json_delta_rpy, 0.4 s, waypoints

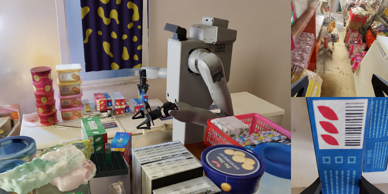R 84 -731 -70, 1 0 -100, 100 -8 1, 38. L 455 194 108, 94 -10 -31, -3 -98 21, 89. Camera 926 1636 820, -32 -88 -34, -94 34 0

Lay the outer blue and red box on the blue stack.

{"right": {"position": {"x": 30.4, "y": 103.5, "z": 66.1}, "rotation": {"roll": 1.1, "pitch": -2.0, "yaw": 10.0}, "grip": 0.00}, "left": {"position": {"x": 4.5, "y": -75.0, "z": -29.8}, "rotation": {"roll": -19.3, "pitch": -1.4, "yaw": -1.2}}}
